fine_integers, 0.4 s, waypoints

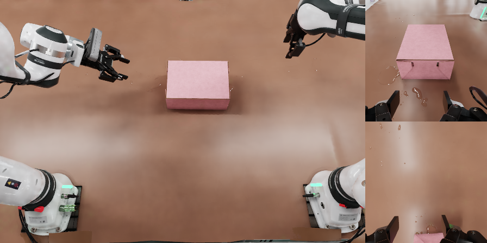R 472 -356 243, -2 2 -100, -100 6 2, 69. L 443 245 166, -2 -82 -57, -100 3 -1, 70. Camera -121 20 1020, 37 1 -93, -1 -100 -1
47218,-35583,24321,-21531,22861,491,6920,44252,24456,16600,16104,-16700,8518,7007

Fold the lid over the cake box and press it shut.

47225,-35585,24404,-21594,22747,438,6911,44204,24652,16571,16223,-16628,8469,6970
